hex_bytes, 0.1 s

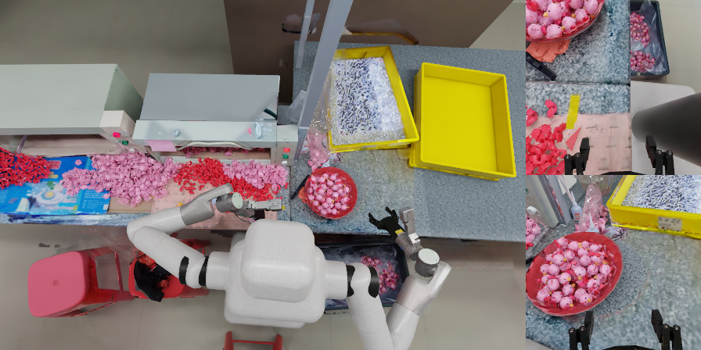R 481 1106 205, -28 57 77, 94 1 33, 70. L 25 1178 198, 56 83 -8, 2 -11 -99, 70. Camera 1277, 0 95 32, 100 -1 0

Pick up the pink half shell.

8008008008008008000007667FA81881277781E000
